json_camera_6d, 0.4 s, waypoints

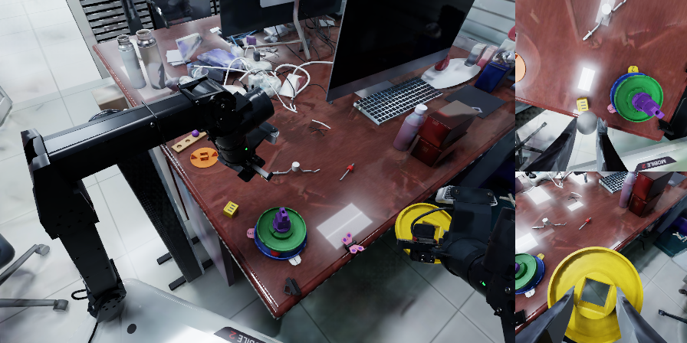R 312 112 494, 9 -15 98, 99 10 -8, 48. L -29 4 641, 15 45 88, 74 54 -40, 25. Camera 654, 0 -66 -75
{"right": {"position": [0.312, 0.112, 0.494], "rotation": [0.087, -0.984, -0.156, 0.992, 0.100, -0.079], "gripper": 0.048}, "left": {"position": [-0.029, 0.004, 0.641], "rotation": [0.654, -0.715, 0.246, 0.740, 0.539, -0.402], "gripper": 0.025}}

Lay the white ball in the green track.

{"right": {"position": [0.312, 0.113, 0.494], "rotation": [0.087, -0.984, -0.155, 0.992, 0.100, -0.078], "gripper": 0.004}, "left": {"position": [0.009, 0.086, 0.634], "rotation": [0.904, -0.368, 0.217, 0.423, 0.696, -0.580], "gripper": 0.000}}
